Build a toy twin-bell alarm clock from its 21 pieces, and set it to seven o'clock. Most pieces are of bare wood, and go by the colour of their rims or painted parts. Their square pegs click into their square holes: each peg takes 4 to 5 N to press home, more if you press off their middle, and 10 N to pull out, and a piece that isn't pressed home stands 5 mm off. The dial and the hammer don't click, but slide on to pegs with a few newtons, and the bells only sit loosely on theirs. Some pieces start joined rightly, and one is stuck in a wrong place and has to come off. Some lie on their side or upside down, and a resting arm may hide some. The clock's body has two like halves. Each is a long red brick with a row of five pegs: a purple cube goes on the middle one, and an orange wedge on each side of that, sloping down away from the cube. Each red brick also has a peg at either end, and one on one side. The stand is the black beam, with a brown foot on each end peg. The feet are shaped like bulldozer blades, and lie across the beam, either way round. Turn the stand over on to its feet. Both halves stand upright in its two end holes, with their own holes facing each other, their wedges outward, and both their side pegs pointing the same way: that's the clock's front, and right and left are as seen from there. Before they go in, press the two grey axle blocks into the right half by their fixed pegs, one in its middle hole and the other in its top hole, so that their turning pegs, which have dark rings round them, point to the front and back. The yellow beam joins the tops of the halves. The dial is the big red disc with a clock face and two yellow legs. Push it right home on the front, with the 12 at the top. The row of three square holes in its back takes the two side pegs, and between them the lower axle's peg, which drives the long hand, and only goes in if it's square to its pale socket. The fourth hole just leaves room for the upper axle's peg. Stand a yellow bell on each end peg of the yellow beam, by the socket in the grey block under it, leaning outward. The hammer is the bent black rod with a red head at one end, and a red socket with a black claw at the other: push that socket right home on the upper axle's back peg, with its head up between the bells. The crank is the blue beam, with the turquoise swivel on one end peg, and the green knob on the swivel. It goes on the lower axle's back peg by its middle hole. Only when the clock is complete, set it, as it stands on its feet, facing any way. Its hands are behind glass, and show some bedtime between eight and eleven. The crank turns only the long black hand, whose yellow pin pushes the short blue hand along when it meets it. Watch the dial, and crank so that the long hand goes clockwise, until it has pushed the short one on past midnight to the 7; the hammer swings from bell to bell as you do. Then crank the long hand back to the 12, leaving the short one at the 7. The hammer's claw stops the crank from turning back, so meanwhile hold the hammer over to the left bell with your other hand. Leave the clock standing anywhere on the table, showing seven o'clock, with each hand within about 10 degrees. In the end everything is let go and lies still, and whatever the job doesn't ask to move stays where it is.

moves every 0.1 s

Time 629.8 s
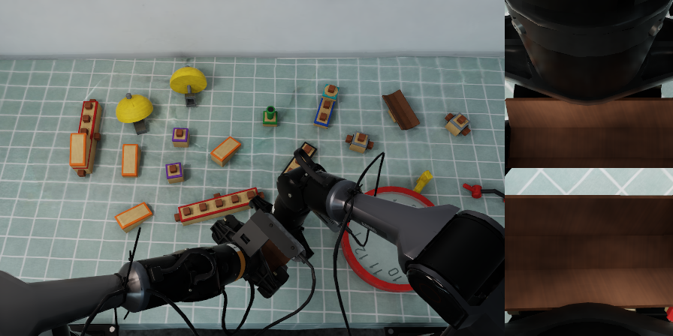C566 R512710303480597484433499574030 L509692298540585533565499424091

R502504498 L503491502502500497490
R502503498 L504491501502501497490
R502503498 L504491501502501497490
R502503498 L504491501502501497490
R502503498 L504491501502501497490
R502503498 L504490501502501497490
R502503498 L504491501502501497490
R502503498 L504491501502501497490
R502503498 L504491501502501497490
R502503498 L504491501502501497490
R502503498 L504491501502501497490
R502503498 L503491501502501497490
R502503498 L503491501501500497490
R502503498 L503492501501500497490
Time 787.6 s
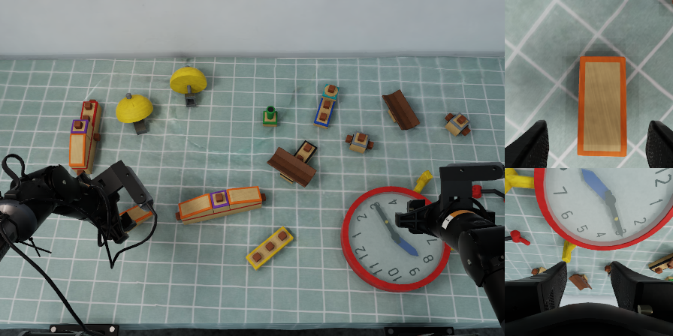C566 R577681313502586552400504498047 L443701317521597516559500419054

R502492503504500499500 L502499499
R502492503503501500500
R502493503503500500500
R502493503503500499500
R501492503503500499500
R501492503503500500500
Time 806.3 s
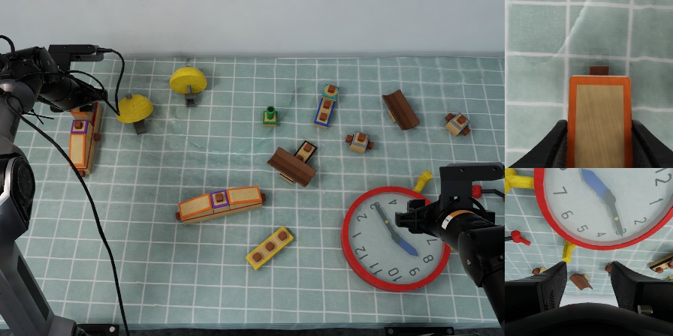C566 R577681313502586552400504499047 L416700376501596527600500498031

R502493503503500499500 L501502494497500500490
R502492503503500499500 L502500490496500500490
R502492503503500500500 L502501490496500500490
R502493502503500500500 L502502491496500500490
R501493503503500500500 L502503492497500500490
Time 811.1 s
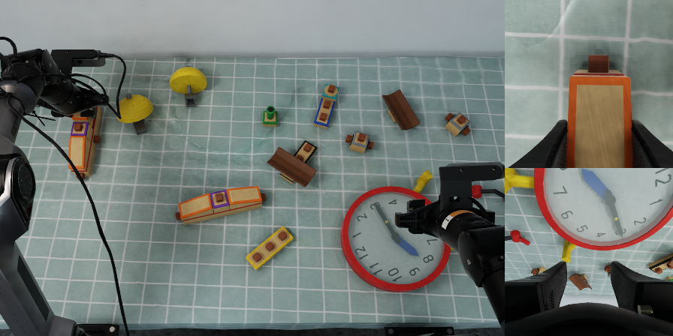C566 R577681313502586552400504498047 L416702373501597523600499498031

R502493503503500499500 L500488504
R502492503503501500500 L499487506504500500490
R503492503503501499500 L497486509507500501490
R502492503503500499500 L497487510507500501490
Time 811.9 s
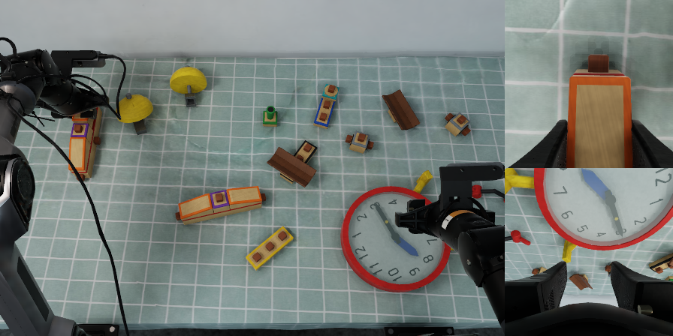C566 R577681313502586552400504499047 L416701373501597522600499498031

R502492503503500499500 L497490510506500501490
R502493503503500500500 L497490510506500501490
R502493503503500500500 L497490510506500501490
R502492503503500500500 L497490510506500501490
R502492503503500500500 L497490510506500501490
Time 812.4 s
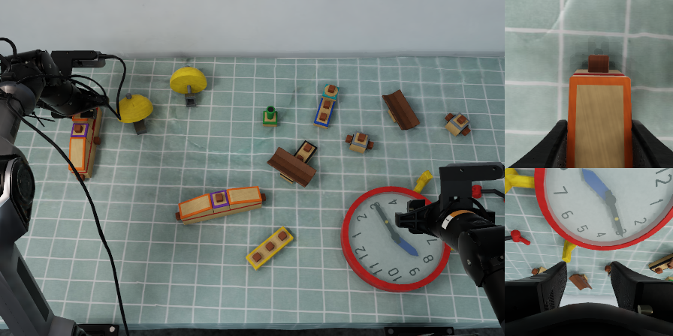C566 R577681313502586552400504498047 L416701373501597523600499498031

R502492503503500499500 L498490510506500501490
R502493503503500499500 L498491510505500501490
R502492503504501500500 L498491510505500500490
R502492503503501500500 L498490510505500500490
R502493503503501499500 L498490510505500501490
R502492503504500499500 L498491510505500501490
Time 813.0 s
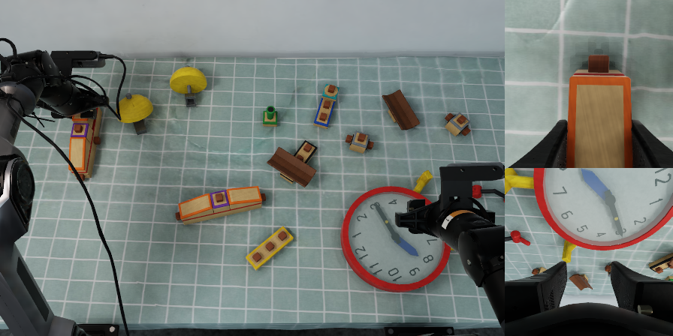C566 R577681313502586552400503499047 L416701373501597523600499498031

R503492503503500499500 L498491510505500500490
R503493503503500499500 L498490510505500500490
R502493502503500499500 L498491510505500501490
R502492503503500499500 L499491510505500501490
R502493503503500499500 L498491510505500500490
R502493503503500499500 L498491510505500500490
R502493502503500500500 L498490510505500501490
R503493502503500500500 L499491510505500501490
R502493503503500500500 L498491510505500500490
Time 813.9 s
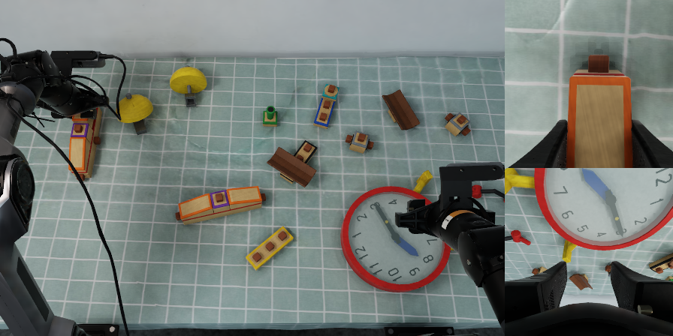C566 R577681313502586552400504498047 L416701373501597523600499498031

R502493503503500499500 L498490510505500500490
R502492503503500499500 L498490510505500501490
R502492503503500500500 L499491510505500501490
R502493503503500499500 L498491510505500500490
R502493503503500499500 L498491510505500500490
R502492503503501500500 L498490510505500501490
R502493503503501500500 L499491510505500501490
R502493503503500500500 L498491510505500500490
R502492503503500500500 L498491510505500500490
R502492503503500500500 L498490510505500501490
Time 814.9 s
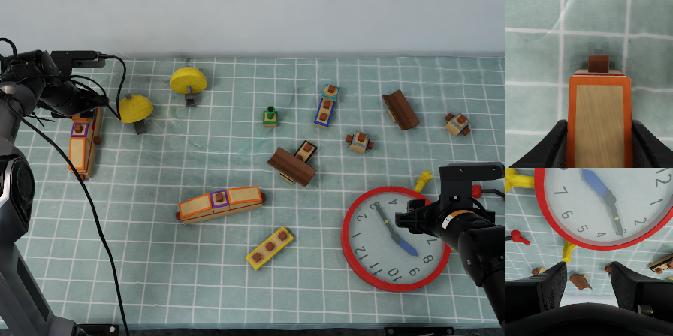C566 R577681313502586552400504498047 L416701373501597523600499498031

R502493503503500499500 L499490510505500501490
R502493503503500499500 L498490510505500500490
R502492503504501500500 L498491510505500500490
R502492503503501500500 L498491510505500501490
R502493503503500499500 L499491510505500501490
R502492503503500499500 L498491510505500500490
R502492503503500499500 L498490510505500500490
R503493503503500499500 L498490510505500501490
R503493503503500499500 L498491510505500501490
R502492503503500499500 L498490510505500500490
R502492503503500500500 L498490510505500500490
R502493503503500500500 L498491510505500501490
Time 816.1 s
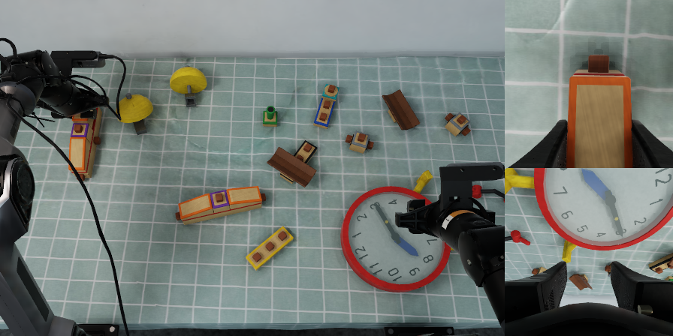C566 R577681313502586552400504498047 L416701373501597523600499498031

R502493503503500499500 L499491510505500501490
R502492503503501499500 L499490510505500500490
R502492503503501500500 L498486510505500500490
R502492503503501500500 L498482509505500501490
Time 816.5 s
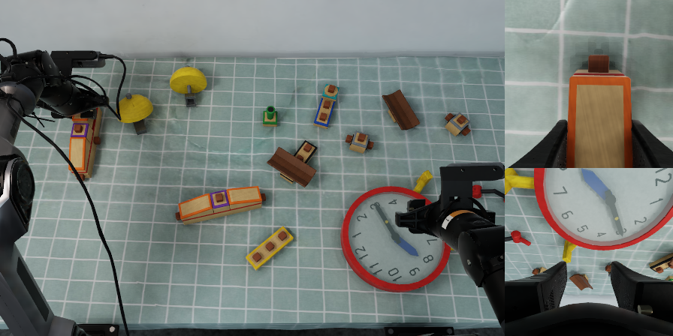C566 R578681313502586552400503499047 L416701373501597523600499498031

R502493503503500499500 L498481509507500501490
R501493503503500499500 L497481509508500501490
R502493503503500499500 L497484509508500501490
R502493503503500499500 L497489509507500501490
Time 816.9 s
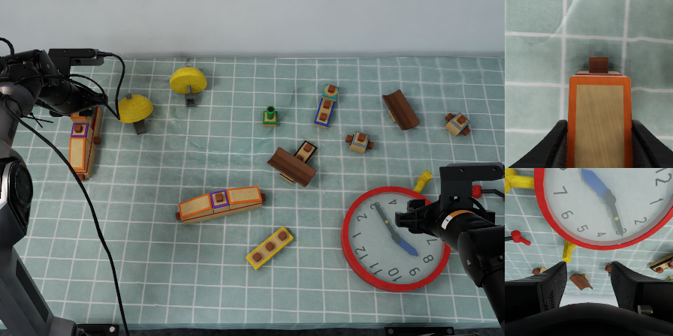C566 R577681313503585552400504499047 L416699373501597525600500498031

R502493502503500499500 L498491509506500500490
R502493502503500500500 L498492509505500500490
R503493503503500500500 L498491509505500500490
R502493503503500499500 L498490509505500500490
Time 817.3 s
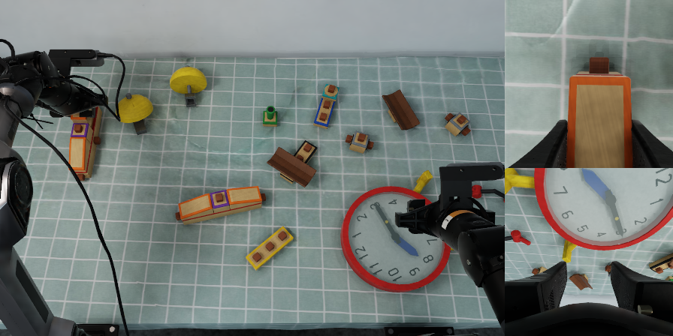C566 R577681313502585552400504498047 L416700373501597526600500498031

R502493502503500499500 L498490509505500500490
R502492503503500500500 L498490509505500500490
R502493503503500500500 L498490509505500500490
R501493502503500500500 L498490509505499500490
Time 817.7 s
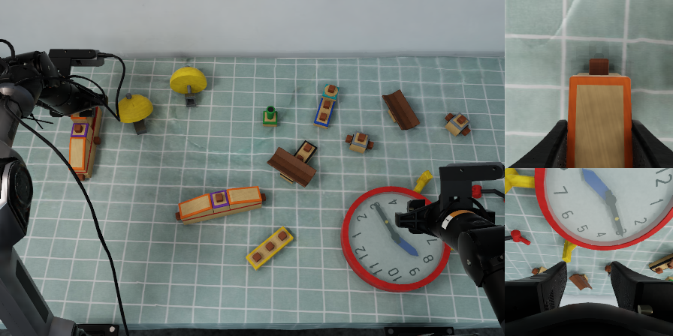C566 R577681313502586552400504498047 L416700373501597526600500497031

R502492503503500500500 L498491508505499500490
R502492503503500500500 L498491507504499500490
R502493503503500499500 L499491507504500500490
R502493503503501499500 L499492506504500500490
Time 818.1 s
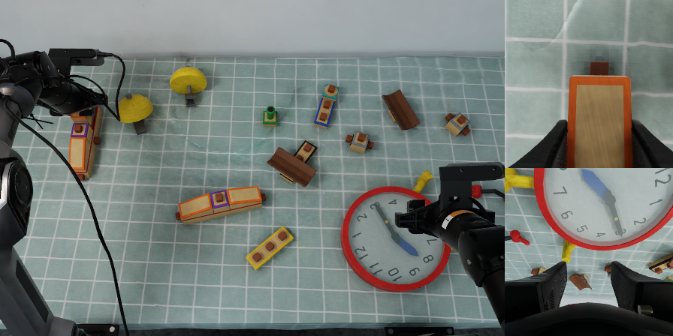C566 R577681313502586552400504498047 L416700374500596527600500497031

R502492503503501500500 L499492506504499500490
R503492503503501500500 L499492506504499500490
R502493502503500499500 L499492505503499500490
R502493502503500499500 L499492505503500500490
R502493503503500500500 L499492505503500500490
R502493503503500499500 L499492505503500500490
R502493503503500499500 L499492505503499500490
R502492503503500500500 L499492505503499500490
R502492503503500500500 L499493505
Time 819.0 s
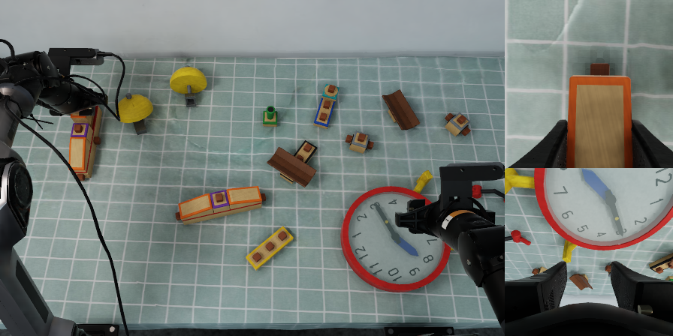C566 R577681313502585552400504498047 L416699374500596528600501497031

R502493503503500500500 L499493505
R502493502503500500500 L499493505
R502492503503500499500 L499493505
R502493503503500499500 L499493505
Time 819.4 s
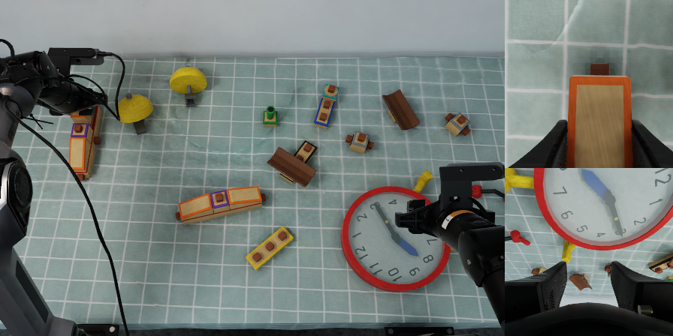C566 R577681313502586552400504498047 L416699374500596528600501497031

R502493503503500500500 L499494505
R502492503503500499500 L499495504
R502492503503500499500 L499496503
R502492503503501500500 L499497503
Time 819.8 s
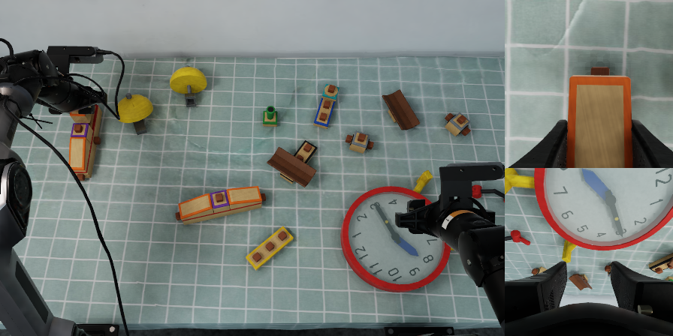C566 R577681313502586552400504498047 L416698375500596529600501497031

R503493503503501500500 L499498502
R502493503503500500500 L499498502
R502492503503500499500 L499498502
R502492503503500499500 L499498502
R502493503503501500500 L499498502
R502493503503501500500 L500498502
R502492503503500500500 L499498502
R502492503503500500500 L499498502
R502493503503500500500 L500499501
R502493503503501499500
R502492503504501499500
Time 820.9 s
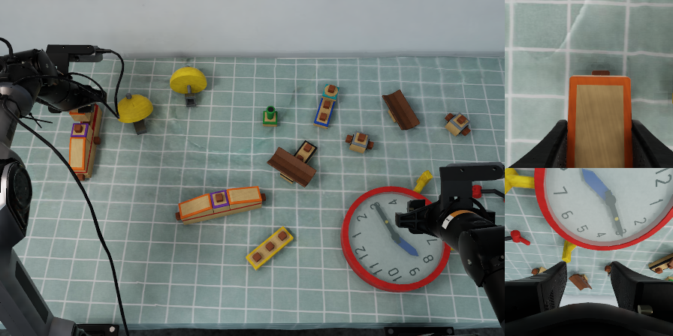C566 R577681313502586552400504498047 L416698375500596530600501497031

R502492503503501500500
R502493503503500500500
R502493502503500499500
R502493503503500499500
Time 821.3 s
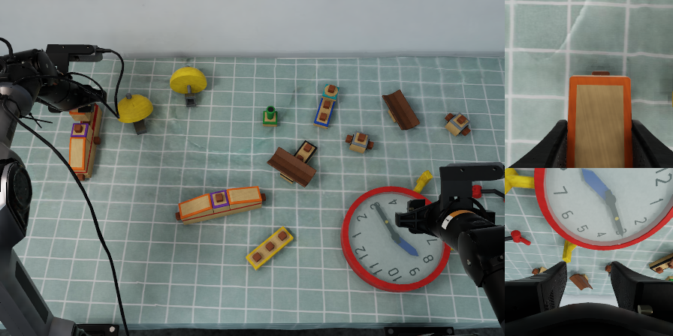C566 R577681313502585552400504499047 L416698375500595530600501497031

R501493503503500500500
R502493502503500500500
R502493502503500499500
R502493503503500500500
R501493503503500500500
R501493503503500500500
R502492503503500500500
R502493502503500500500 L501504497498501499490
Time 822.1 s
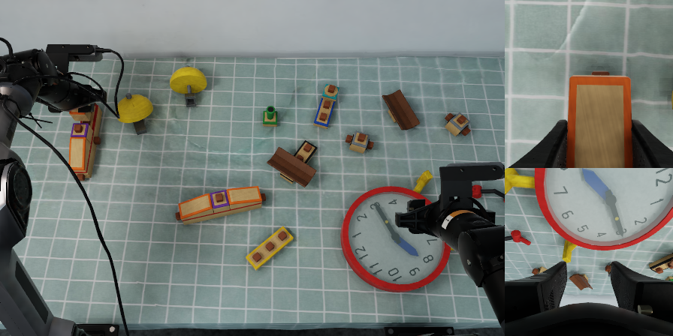C566 R577681313502586552400504498047 L416698375500595530600501498031

R502493503503500499500 L502507494497501499490
R502492503503500499500 L502508493496501499490
R502492503503500500500 L502510491495501499490
R502492503503500500500 L502510491495501500490
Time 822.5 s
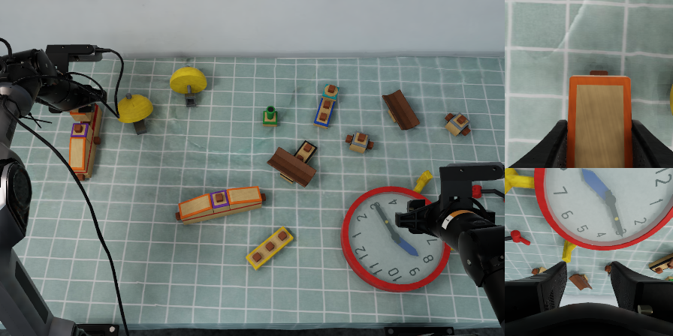C566 R577681313502586552400504498047 L416698375501596529600500498031

R502493503503500500500 L502511492496501500490
R502492503504501499500 L502511493496501500490
R502492503504501499500 L501510494496502500490
R502492503503501500500 L501510495497502500490
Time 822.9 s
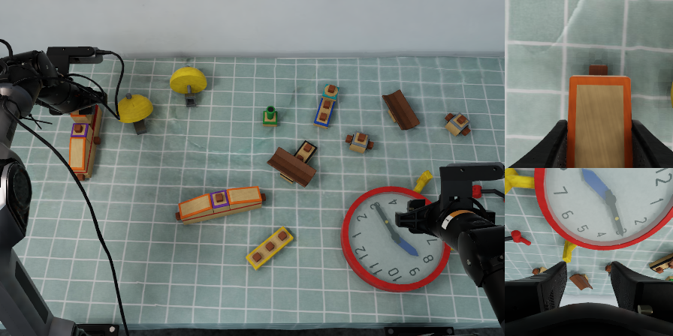C566 R578681313503585552400504499047 L416698374501596528600500498031

R502493503503500500500 L501511495497502500490
R502493502503500499500 L501512495497501500490
R502493503503500499500 L501512496497501500490
R502493503503500500500 L501513496
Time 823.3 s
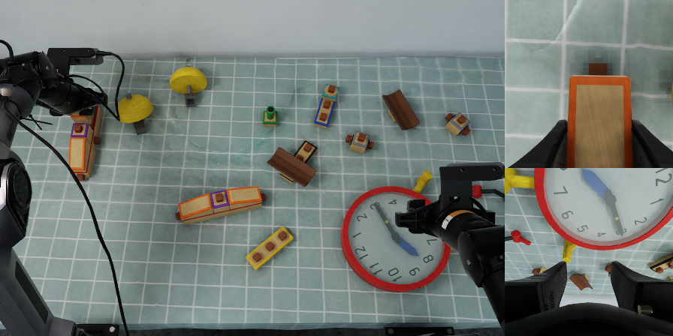C566 R577681313503585552400504499047 L416699374501596528600500498031

R502493503503500500500 L501513496497501500490
R501493502503500500500 L501512496497501500490
R502493503503500500500 L501511496497501500490
R502493503503500499500 L501511496497502500490
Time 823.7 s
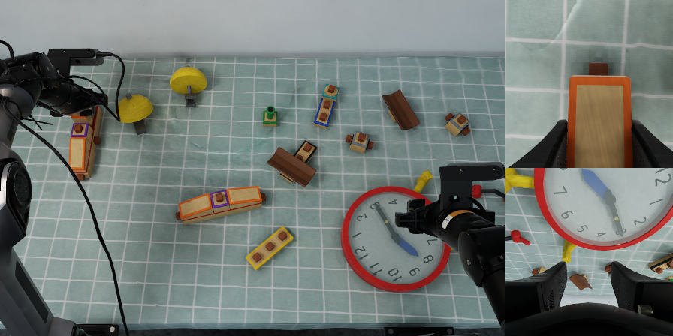C566 R577681313502586552400504498047 L416699374501596528600500498031

R502493503503500499500 L501511496497502500490
R502493503503500500500 L501510496
R502492503503500500500 L501510496
R502492503503500500500 L501511496
R502493503503501500500 L501510496
R502492503503501499500 L501510496
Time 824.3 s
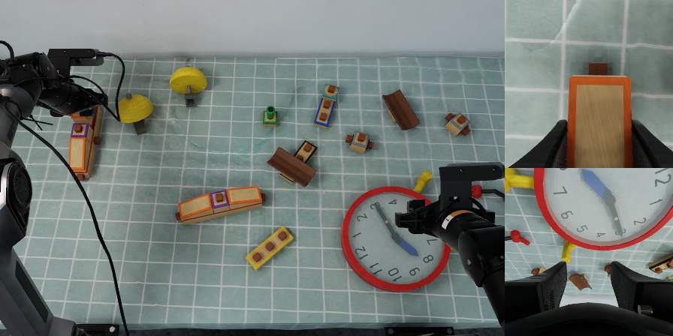C566 R577681313502586552400504498047 L416699374501596528600499498031

R502492503503501500500 L501510496
R503492503503501499500 L501510496
R502493503503500499500 L501510496
R502493503503500499500 L501509497
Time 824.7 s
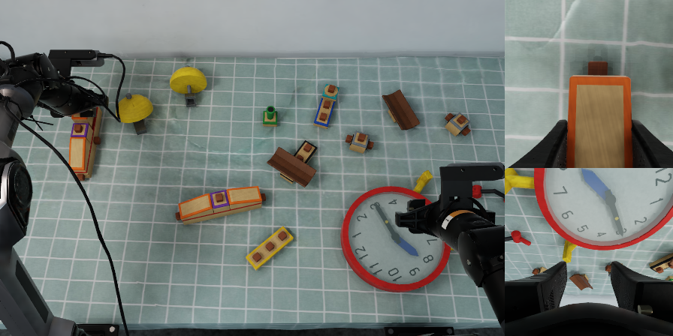C566 R578681313503585552400504499047 L416700373501596527600500497031

R502493502503500499500 L501507497
R502492502503500499500 L501507497
R502493503503500499500 L501507497
R503493503503500500500 L501507497
R503493502503500500500 L501507497
R502493502503500500500 L501507497
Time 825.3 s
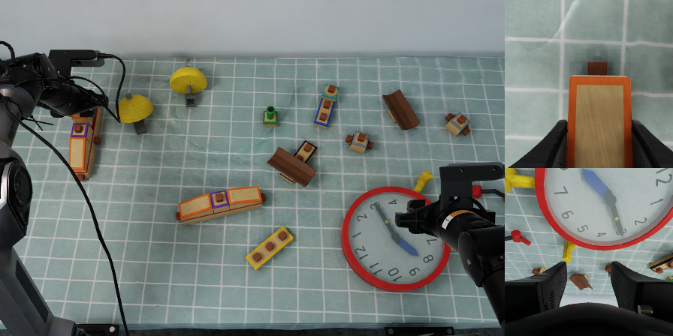C566 R577681313502586552400504498047 L416700373501596527600500497031

R502492503503500499500 L501506497
R502492503503500499500 L501506498
R502493503503500499500 L501506498
R502493503503500499500 L501506498
R503492503503500499500 L501506498
R503492503503500500500 L500501499499500500490
R502493503503500499500 L499495500500500500490
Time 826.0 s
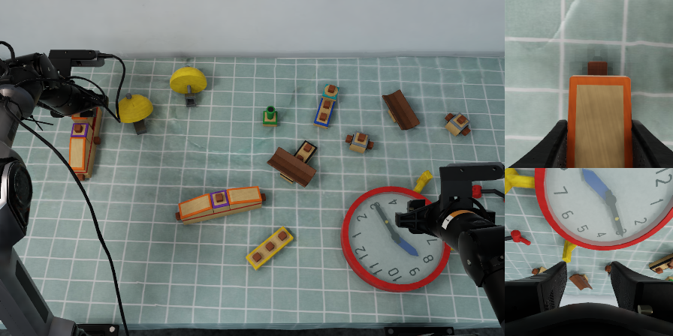C566 R578681313502586552400504498047 L416700373501596527600500497031

R502493503503500500500 L500493499
R501492503503501500500 L500492497
R501492503503500500500 L500493497
R501493503503501500500 L500494498
R502493503503501500500 L500495498
R502493503503501500500 L500496497
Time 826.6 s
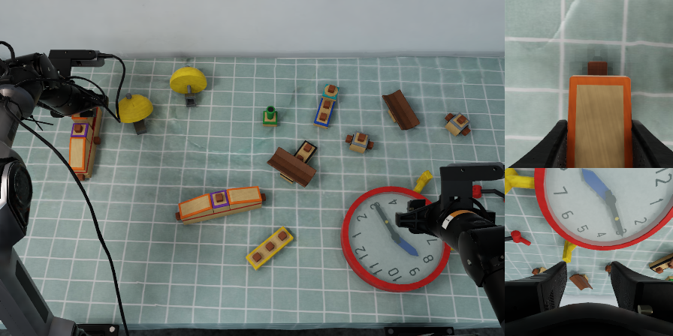C566 R578681313502586552400504499047 L416700373501596527600500497031

R502492503503500499500 L500496497
R502492503503500499500 L500496497
R502493503503500499500 L500496497
R502493503503500499500 L500496497
R502492503503500499500 L500496498
R502492503503500499500 L500496499
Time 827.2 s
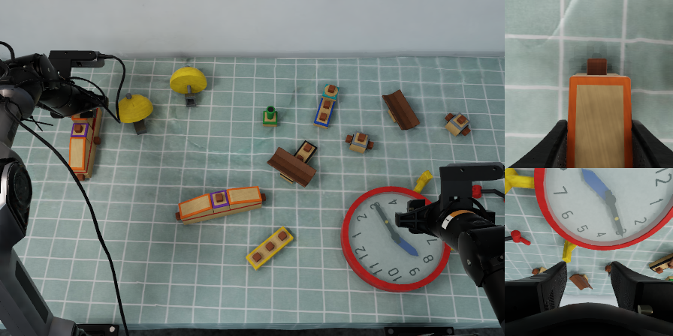C566 R577681313502586552400504499047 L416700373501596527600500497031

R502493503503500500500 L500496500
R503493503503500500500 L500496500
R502492503503500500500 L500495501
R502492503503500499500 L500495502
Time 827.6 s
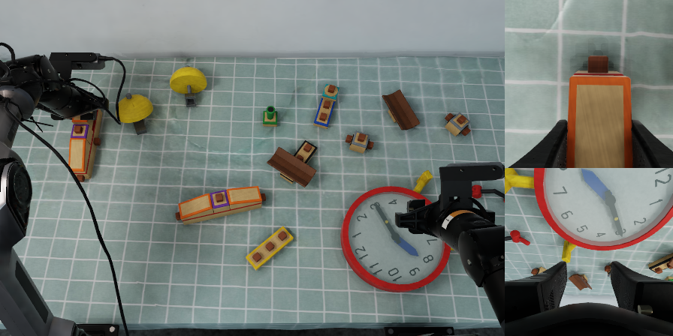C566 R577681313502586552400503498047 L416701372501597526600499497031

R502492503503501499500 L499494503
R502492503503501500500 L499494503
R503493503503501500500 L500494503
R502493503503500499500 L500494503
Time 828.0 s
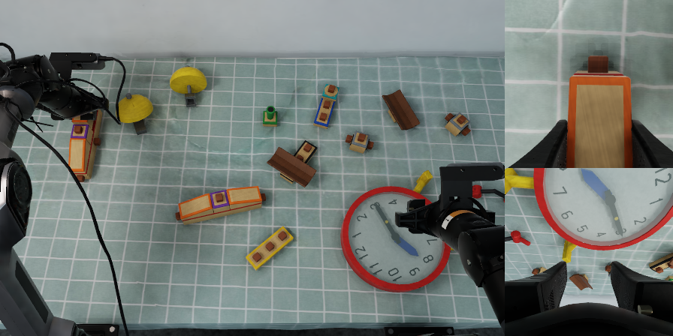C566 R577681313502585552400504499047 L416701372501597526600499497031

R502493502503500499500 L499494503
R502493502503500499500 L500494503
R502493503503500499500 L500494503
R502493503503500499500 L499494503
R502493502503500499500 L499494503
R503493502503500499500 L500494503
R503493503503500499500 L499494503
R502493503503500499500 L500494503
R502493502503500500500 L500494503
R502492503503500500500 L499494503
R502493503503500499500 L500494503
R502493503503500499500 L499494503
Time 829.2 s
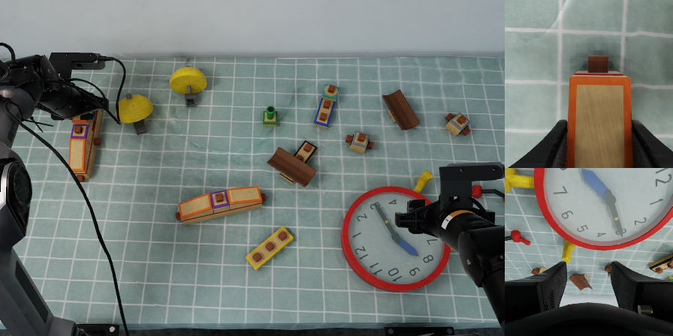C566 R577681313502585552400504498047 L416701372501597526600499497031

R502493503503500500500 L499494503
R502493502503500500500 L499494503
R502493502503500500500 L499494503
R502492503503500500500 L499494503
R502492503503501499500 L500494503
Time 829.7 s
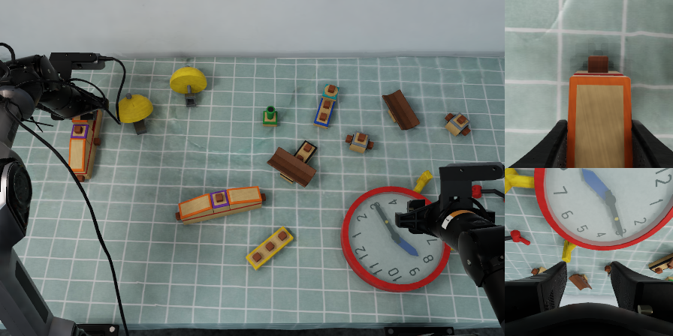C566 R577681313502586552400504498047 L416701372501597526600499497031

R502492503503501499500 L499494503
R502493503503501500500 L499494503
R503493502503500500500 L500494503
R502493502503500499500 L499494503
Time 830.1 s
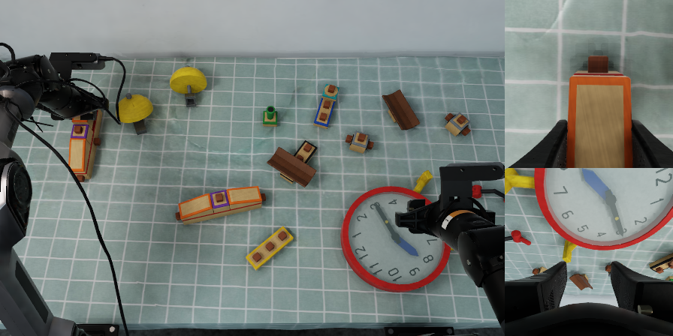C566 R577681313503585552400504499047 L416701372501597526600499497031

R502493503503500499500 L499494503
R502493503503500500500 L499494503
R502493502503500500500 L500494503
R501492503503500500500 L500494503
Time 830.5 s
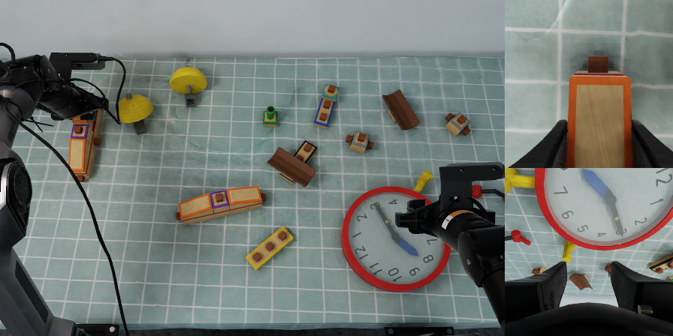C566 R577681313502585552400504498047 L416701372501597526600499497031

R502493503503500500500 L499495503
R502492503503500499500 L499495503
R502492503503500499500 L500495503
R502493503503500500500 L499494503
R502493503503500500500 L499495503
R502492503503500500500 L500495503
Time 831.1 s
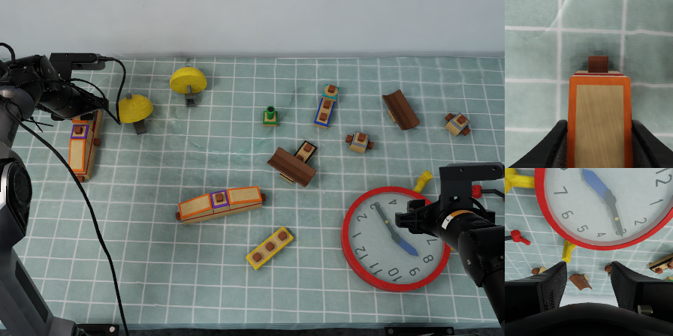C566 R577681313502586552400504498047 L417701372502597525600499497031

R502492503503501500500 L499495503
R502492503504501499500 L499495503
R502493503503501500500 L500493502500500500490
R503493503503500499500 L500492500
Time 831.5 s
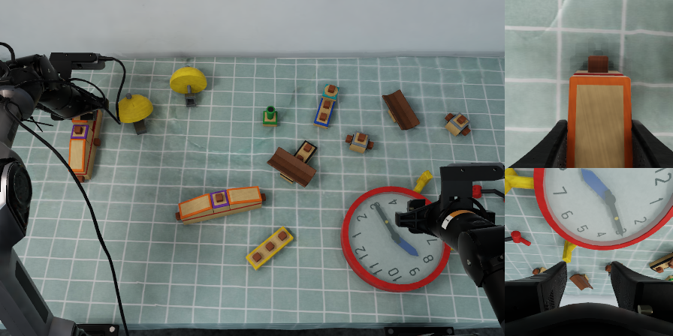C566 R577681313502585552400503499047 L417701372502597525600499497031

R502493503503500499500 L500491503
R502493503503500499500 L500491505502500501490
R502493503503500499500 L499493506
R502493502503500499500 L499495505
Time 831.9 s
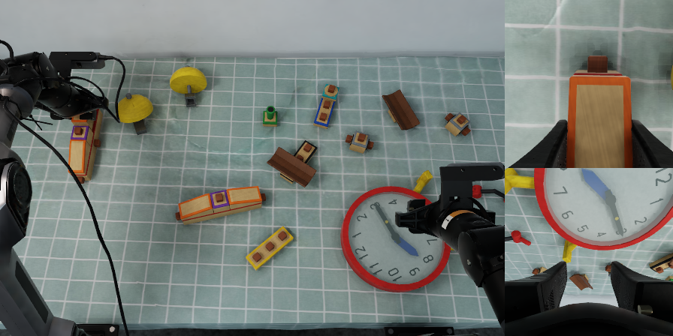C566 R577681313503585552400504499047 L417700371502597524600499496031

R502492503503500499500 L499496505
R502493503503500500500 L499497505
R503493502503500500500 L499497505
R502493502503500499500 L499497505
R502493503503500499500 L499497505
R502493503503500500500 L499497505
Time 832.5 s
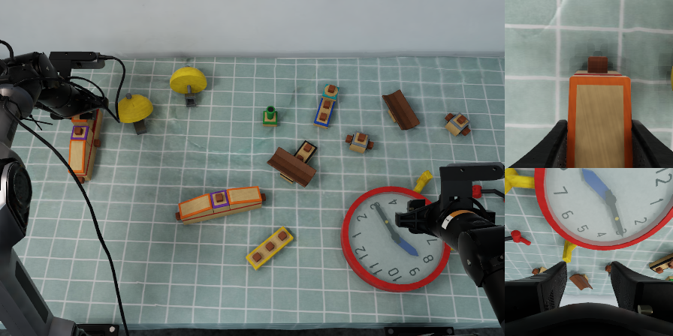C566 R578681313502585552400504499047 L417700372502597524600499496031

R502493502503500500500 L499497505
R501493503503500500500 L500498504
R502492503503500500500 L500498503
R502492503503500500500 L500498502
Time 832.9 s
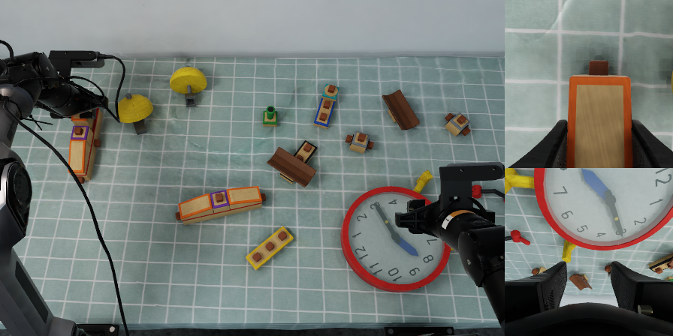C566 R577681313502586552400504498047 L417700372502597525600499497031

R502493503503500499500 L499498502
R502493503503501499500 L499498502
R502492503503501500500 L500498502
R502492503503501500500 L500498502
